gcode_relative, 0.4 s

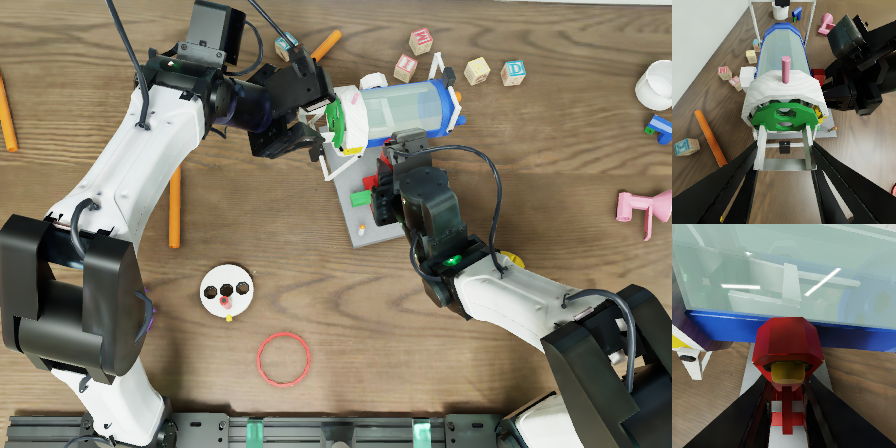R 386 -74 100, 83 23 -50, 27 -96 0, 26. L 411 42 173, 18 -72 -67, -97 -24 0, 50. Camera 40 33 856, 32 -3 -95, 0 -100 4

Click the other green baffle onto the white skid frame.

T1 G91 G1 X0.0 Y0.0 Z0.0 A0.0 B0.0 C0.0 S0.0
T2 G91 G1 X0.2 Y-3.3 Z2.4 A0.8 B0.3 C1.4 S8.0
